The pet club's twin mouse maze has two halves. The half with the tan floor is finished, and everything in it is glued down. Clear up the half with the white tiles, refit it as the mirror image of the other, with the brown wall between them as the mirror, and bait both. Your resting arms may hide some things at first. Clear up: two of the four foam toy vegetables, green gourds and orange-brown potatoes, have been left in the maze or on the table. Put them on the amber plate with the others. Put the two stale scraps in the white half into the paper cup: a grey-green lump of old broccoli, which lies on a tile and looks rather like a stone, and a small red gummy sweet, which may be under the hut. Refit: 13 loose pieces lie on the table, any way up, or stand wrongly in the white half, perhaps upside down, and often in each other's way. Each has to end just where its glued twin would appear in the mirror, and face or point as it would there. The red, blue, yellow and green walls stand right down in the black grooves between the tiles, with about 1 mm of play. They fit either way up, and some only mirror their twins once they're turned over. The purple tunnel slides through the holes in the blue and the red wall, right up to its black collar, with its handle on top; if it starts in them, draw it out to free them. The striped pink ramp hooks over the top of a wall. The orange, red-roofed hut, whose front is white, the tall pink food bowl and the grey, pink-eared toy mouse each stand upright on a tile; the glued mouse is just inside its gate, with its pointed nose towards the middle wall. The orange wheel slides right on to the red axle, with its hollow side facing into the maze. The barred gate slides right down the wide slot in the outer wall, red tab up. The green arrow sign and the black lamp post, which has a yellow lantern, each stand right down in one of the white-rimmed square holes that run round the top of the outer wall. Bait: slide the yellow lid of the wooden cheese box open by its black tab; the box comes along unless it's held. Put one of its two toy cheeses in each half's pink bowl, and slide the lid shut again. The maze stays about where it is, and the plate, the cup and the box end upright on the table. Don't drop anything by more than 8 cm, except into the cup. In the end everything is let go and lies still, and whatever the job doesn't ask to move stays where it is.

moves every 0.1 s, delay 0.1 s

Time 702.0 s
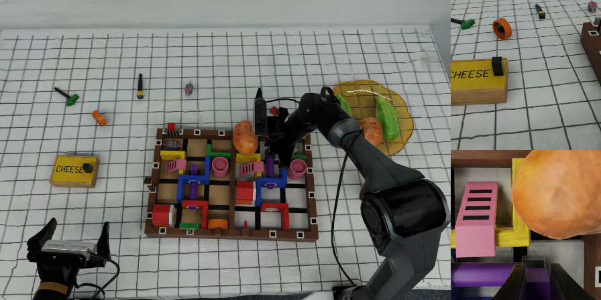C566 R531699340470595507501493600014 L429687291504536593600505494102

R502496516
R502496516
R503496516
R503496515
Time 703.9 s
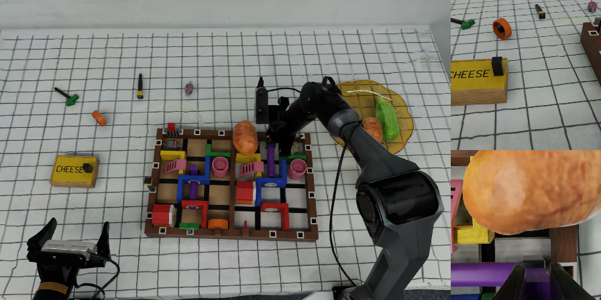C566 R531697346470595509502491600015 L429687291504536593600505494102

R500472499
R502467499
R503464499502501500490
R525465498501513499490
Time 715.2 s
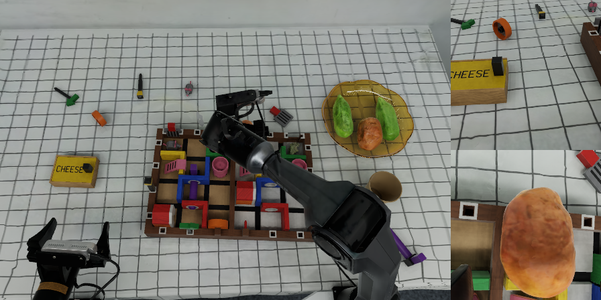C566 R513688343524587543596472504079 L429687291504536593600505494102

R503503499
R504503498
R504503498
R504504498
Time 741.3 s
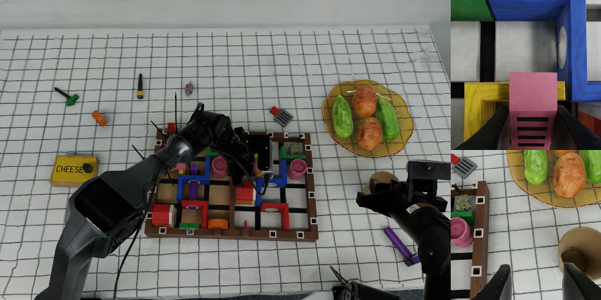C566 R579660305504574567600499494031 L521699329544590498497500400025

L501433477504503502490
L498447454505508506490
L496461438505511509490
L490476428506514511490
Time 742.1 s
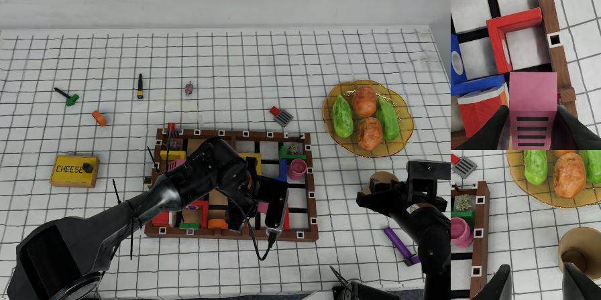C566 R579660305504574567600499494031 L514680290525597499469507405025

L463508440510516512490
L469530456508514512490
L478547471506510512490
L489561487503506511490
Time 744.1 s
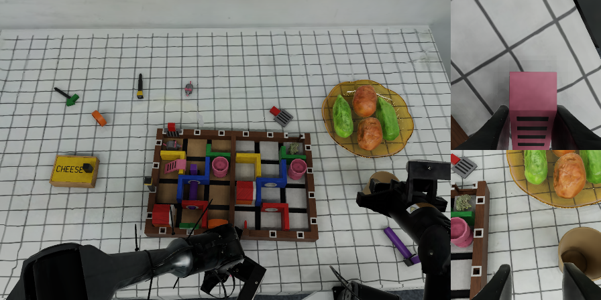C566 R579660305504574567600499494031 L502711273499600500452499412025

hold
L500505500501500501490
L500511501
L500515500
L500516499
L498512498
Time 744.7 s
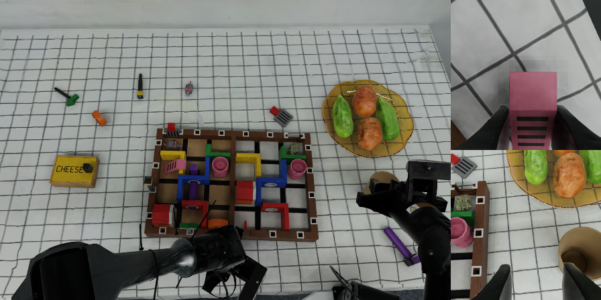C566 R579660305504574567600499494031 L503714274499600501452500412025

L497507498
L497504498500501502514
L497503498500501502513
L497502498500500501511
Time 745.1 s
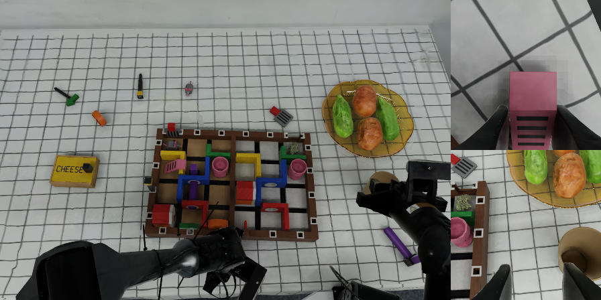C566 R579660305504574567600499494031 L503716273499600501452500413037

L498501499
L498500499
hold
hold
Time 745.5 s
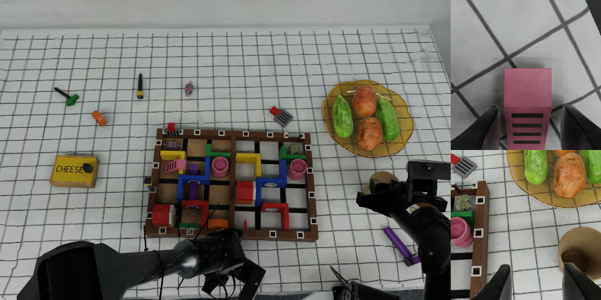C566 R579660305504574567600499494031 L502716273498600501452500412037

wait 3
R491502513495498505495 L501487500
R482503526489497509495 L502475500
R468508541482496512500 L503453501501500498500
R458512549478496512500 L503437502501500497500
R450520547476497508500 L492433515502491494500
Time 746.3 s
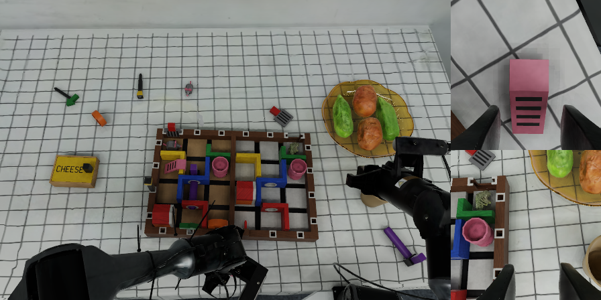C566 R570664316492585552599510499027 L503705273500600501452501412037

R446526543476498505500 L481436527502482492500
R443533534478499501500 L469447539503472490500
R442534528480500499500 L462456545503467489500
R441538520482500496500 L457465544504464489500
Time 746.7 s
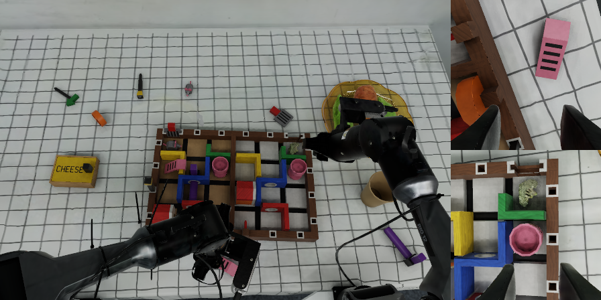C566 R550675329488596527599513498027 L496686283510599507475510404037

R441540515483500494500 L453471542503463489500
R443543507485500492500 L452475537504463489500
R445544502487500491500 L451477534504464488500
R463540499491500493500 L451478529505464488500
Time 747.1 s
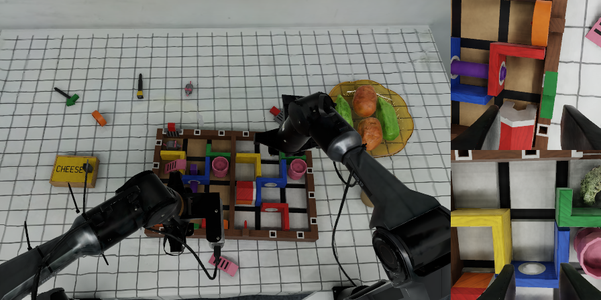C566 R528693332497600508600504498027 L477677296517597519522515404037

R480535499495501495500 L450478527506464487500
R494520499 L450479522506463487500
R499507502 L449480519507464486500
L449482513508464486500
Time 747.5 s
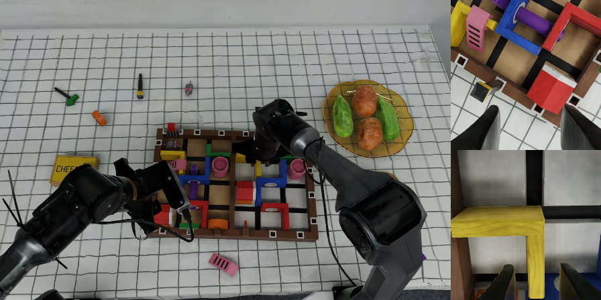C566 R525700331500600503600500497027 L462672302518593531556517419037

L449483510508464486500
L451484506509464486500
L451484503509464486500
L452485499510464486500
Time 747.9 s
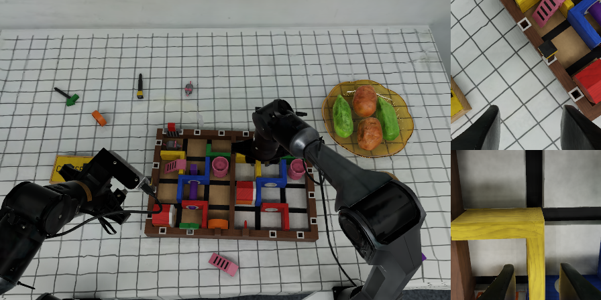C566 R525700332501600504600500497027 L443667303512586549588513454037

L453486496511465486500
L456487492512465487500
L458488490513466487500
L466490491511472489500
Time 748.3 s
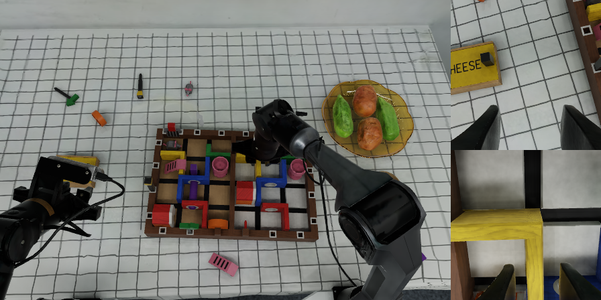C566 R525700332501600504600499497027 L430664300503580560599506488037

L473492493510478492500
L486493497507487495500
L494495500504493497500
L498496502503497498500
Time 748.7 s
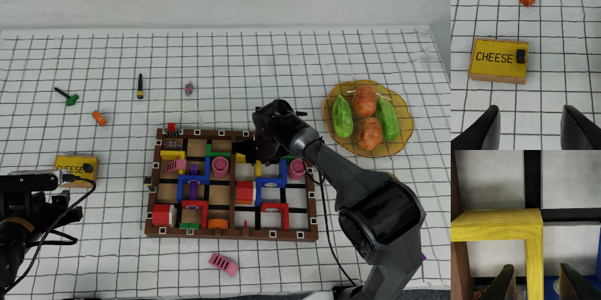C566 R525700332501600504600499497027 L424663297495575566600500507037

L499496502
L499496502
L499496502
L499497502
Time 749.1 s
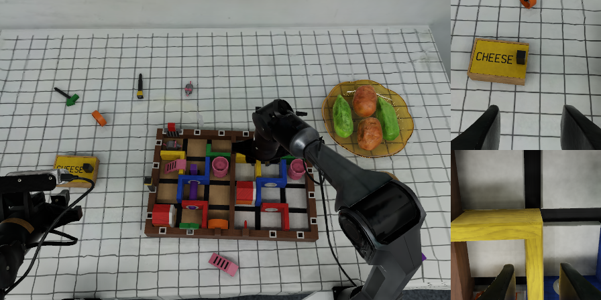C566 R525700332501600504600499497027 L424662297495574567600499508037

L500498501
hold
hold
hold
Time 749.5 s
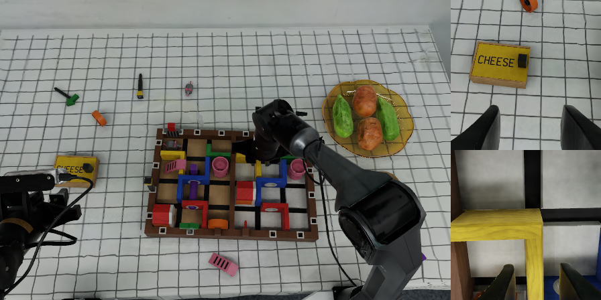C566 R525701332501600504600499497027 L423662298495573568600499508037

hold
R500511501500499500500
R500522502
R499530503
R499535503
R500526501
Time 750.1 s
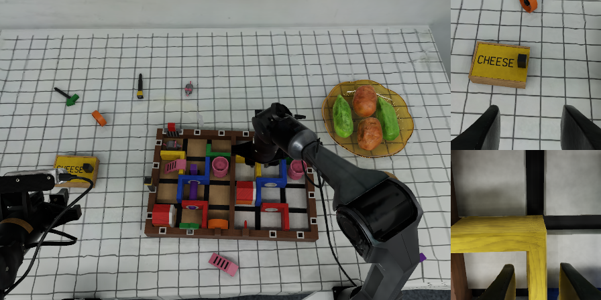C566 R525708332500600505600500497027 L424662298495573568600499508037

R500516500
R500508500
R501506500
R501506500499499499474
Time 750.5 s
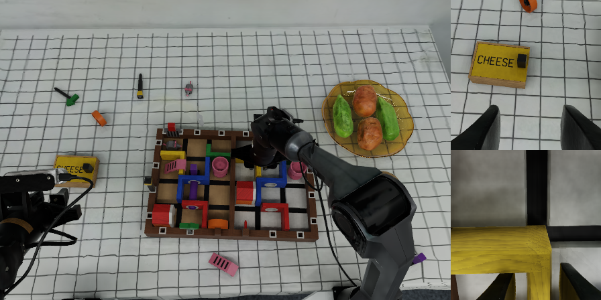C566 R525709332500600505600500497027 L424662298495573568600499508037

R501506499499499499474
R501505499499499500487
R500504500500499500489
R500504500500499500489
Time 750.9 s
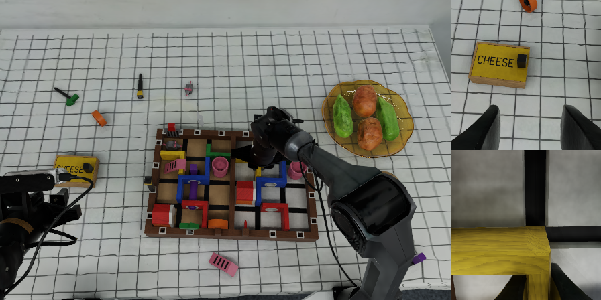C566 R525710332500600505600500498012 L424662298495573568600499508037

R500504500500499500489
R500503500
R500503500
R500503500
R500503500
R500503500
R500503500
R500503500
R500503500
R500494500
R500485499
R500478499
R500470499
R499462500
R499457500502500502490
R502444502506499504490
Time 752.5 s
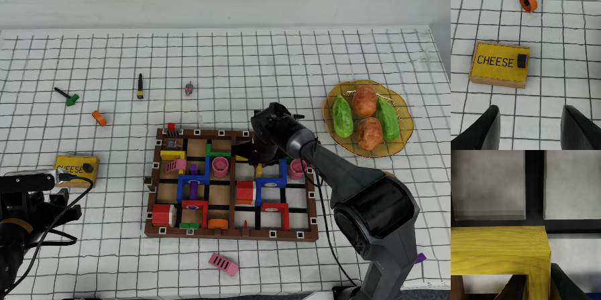C566 R525703333501600505600499498012 L424662298495573568600499508037

R505432504509498506490
R517423510514495507490
R528419515518492507490
R538420514520490505490
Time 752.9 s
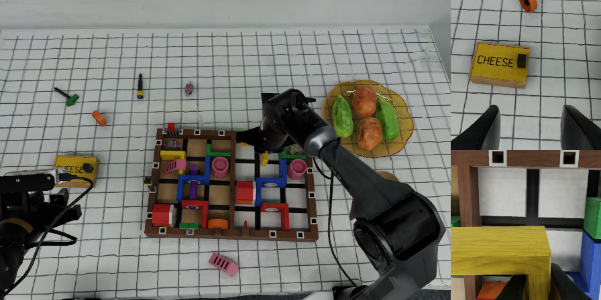C566 R531680337494598520600505506012 L424662298495573568600499508037

R543420512521488503490
R548424506522487499490
R553427501522486496490
R561456495514484491490
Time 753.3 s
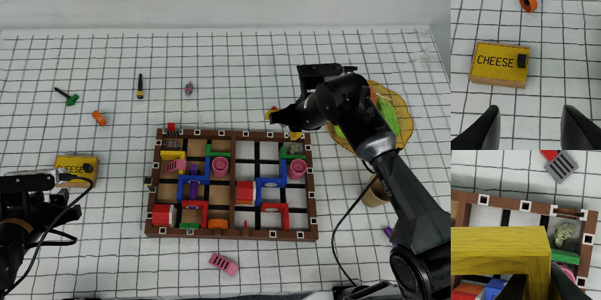C566 R545661341490592538598503518012 L424662298495573568600499508037

R568483492506483486490
R565518488495482485490
R560540485488483486490
R547555484484485491490
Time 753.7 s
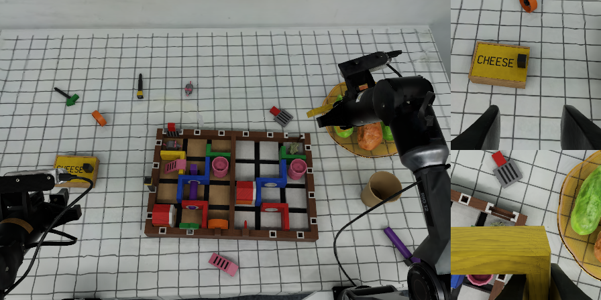C566 R569665338498594534591488539012 L424662298495573568600499508037

R538564487482487494490
R523571492483491498490
R512574496485494501490
R504570496487497502490
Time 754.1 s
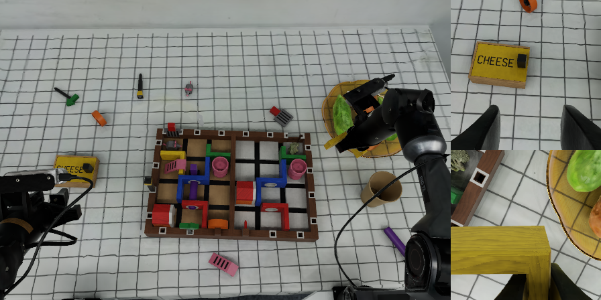C566 R577690335500599513586494550012 L424662298495573568600499508037

R501566495488499503490
R499551497493500502490
R499539499498501502490
R499520502
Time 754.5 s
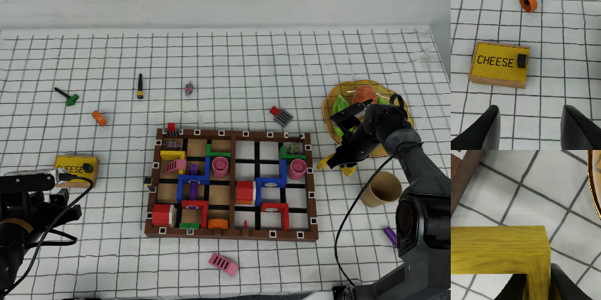C566 R578708333499600503586499552012 L424662298495573568600499508037

R499506503
R499498502
R499496501
R499496501
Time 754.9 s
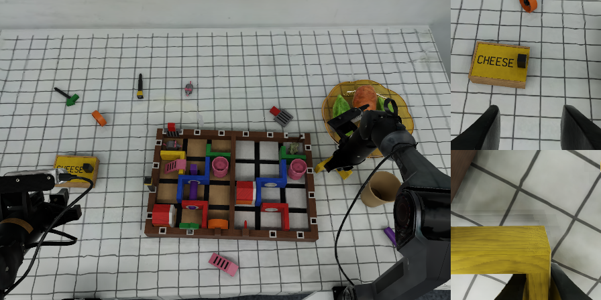C566 R578709333499600504586499552012 L424662298495573568600499508037

R499496501
R500497501
R500497500
R500497500
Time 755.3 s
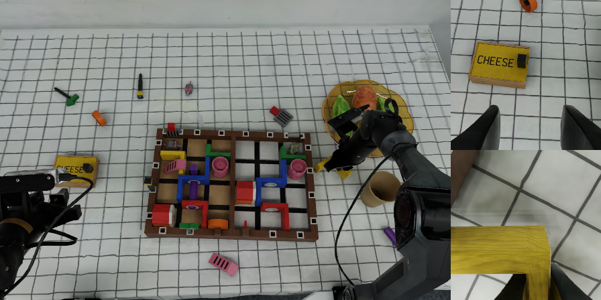C566 R577709333497600504586500551012 L424662298495573568600499508037

R500497500
R500498500
hold
hold
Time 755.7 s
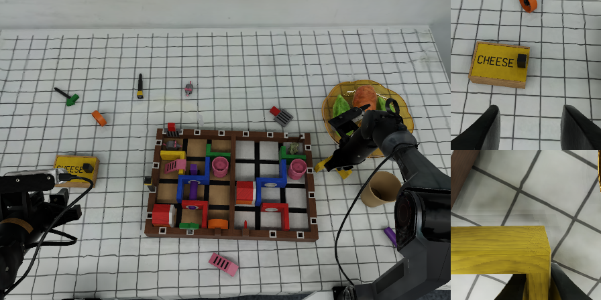C566 R577709333497600505586500551012 L424662298495573568600499508037

hold
R501509500
R501519500
R501518501
R500514501
R500508501499500500514
R500505500499500500513
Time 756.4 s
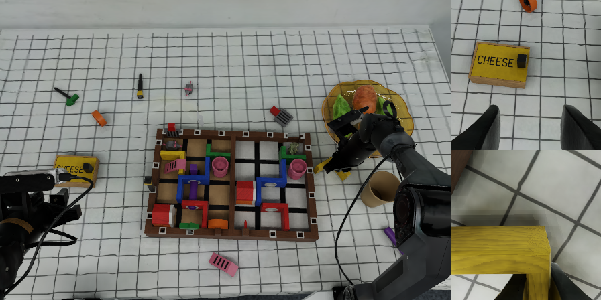C566 R578712333497600505586499551018 L424662298495573568600499508037

R500505500499500500511
R500505500
R500504500
R500503501
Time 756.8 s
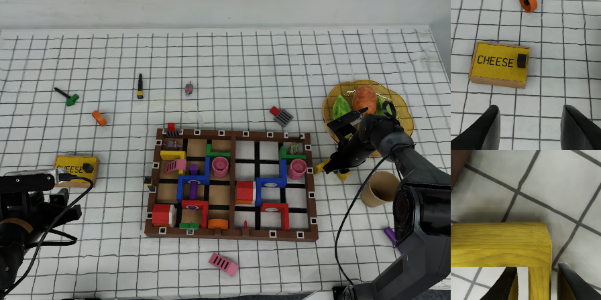C566 R578713333497600504586500551024 L424662298495573568600499508037

hold
hold
hold
hold
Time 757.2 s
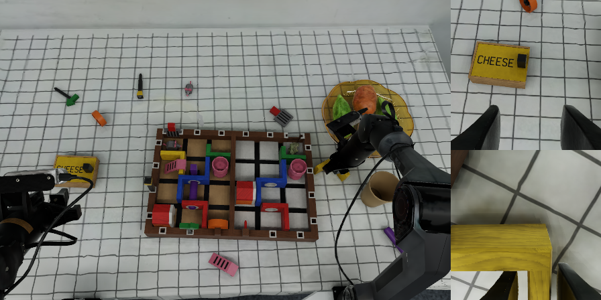C566 R578713333497600504586500551024 L424662298495573568600499508037

R500487499
R500474498
R500456499
R499442499
R480449507500510500500
R460461514500520500500
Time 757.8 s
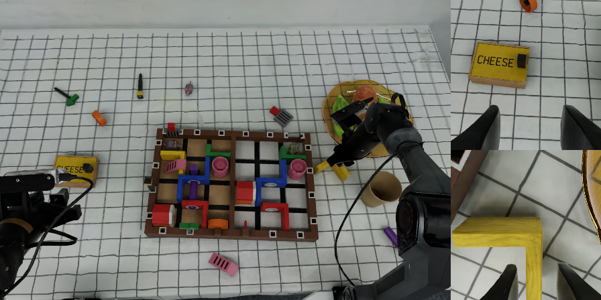C566 R577699335497600506587500549024 L424662298495573568600499508037

R442477517500528500500
R435487517501531500500
R433496513500533501500
R432499509501533501500
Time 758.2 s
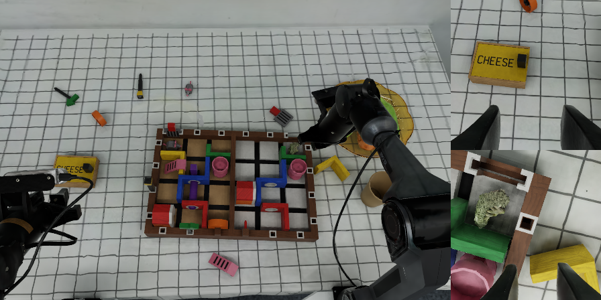C566 R552694342498600509599501516024 L424662298495573568600499508037

R451509504500525501500
R470519501500516500500
R490516501500508499500
R498509501501504498500
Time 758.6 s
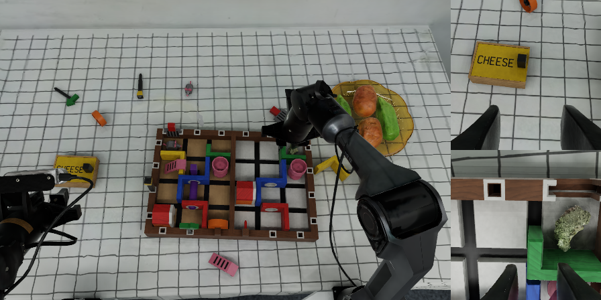C566 R541698342499600508600501498024 L424662298495573568600499508037

R502503500
R502501499
R502501499
R502501499
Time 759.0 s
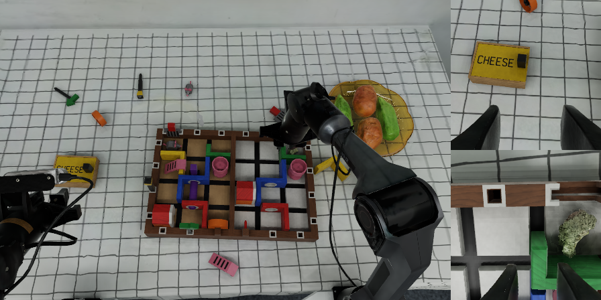C566 R541698342500600509600501497024 L424662298495573568600499508037

hold
hold
hold
hold
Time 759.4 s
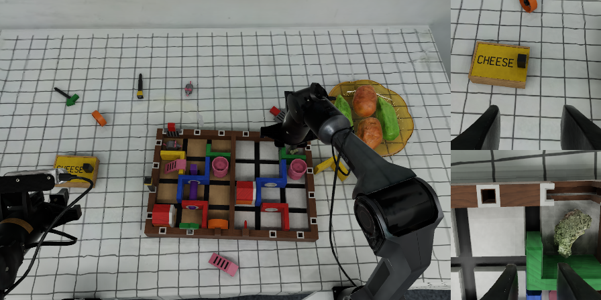C566 R542699342501600509600500497024 L424662298495573568600499508037

hold
R499508501
R499517501
R499523502
R500526503
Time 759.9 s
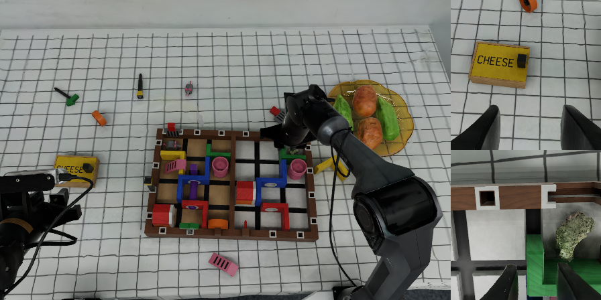C566 R542702342501600509600500497024 L424662298495573568600499508037

R500518502
R500509501
R500503501
hold
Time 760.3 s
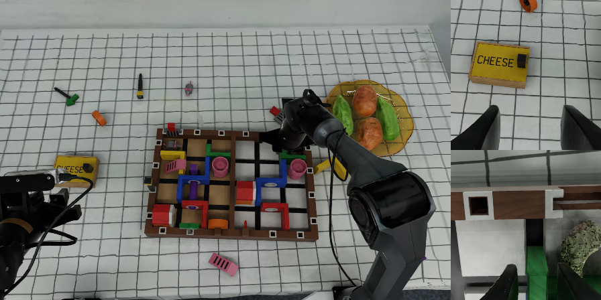C566 R541707343501600509600500497024 L424662298495573568600499508037

R500501500500500499476
R500501500500499499476
R500501500500500500489
R500501500499500500490
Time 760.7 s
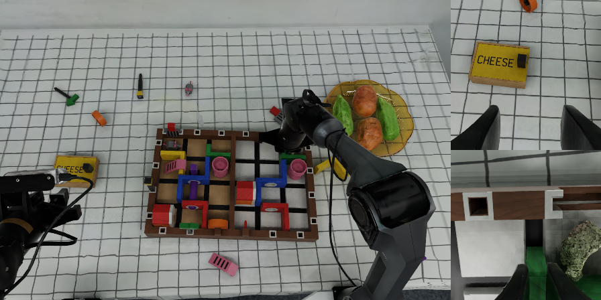C566 R542707343501600509600499497011 L424662298495573568600499508037

R500501500499500500490
hold
hold
hold
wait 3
